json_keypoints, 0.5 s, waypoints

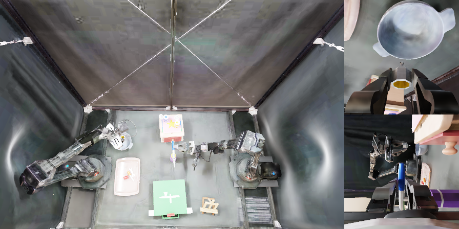R 115 -21 142, -3 100 1, 1 1 -100, 12. L 176 293 126, 24 -36 -90, 84 54 1, 28. Camera -204 20 1248, 43 -2 -90, 0 -100 2
{"right": {"points": [118.5, -140.5, 141.0, 114.5, -20.7, 158.3, 114.8, -20.4, 125.8]}, "left": {"points": [147.2, 337.0, 234.3, 196.2, 306.1, 126.6, 156.1, 280.7, 126.0]}}

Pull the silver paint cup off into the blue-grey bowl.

{"right": {"points": [118.4, -140.5, 141.7, 114.5, -20.6, 153.0, 114.7, -20.4, 133.0]}, "left": {"points": [148.2, 344.7, 210.7, 183.2, 309.2, 101.1, 166.5, 298.3, 101.1]}}
